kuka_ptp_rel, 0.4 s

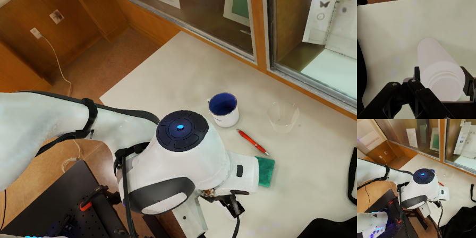R joints -33 22 5 -134 -7 156 -12, 458 -238 133, -1 -1 -100, 21 98 -1, 54. Camera 411 -416 730, 18 60 -78, 69 -64 -34

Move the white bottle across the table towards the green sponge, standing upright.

PTP_REL {A1 0.45, A2 -0.01, A3 -0.41, A4 0.03, A5 0.43, A6 0.02, A7 -0.37}
GRIP(14.4)
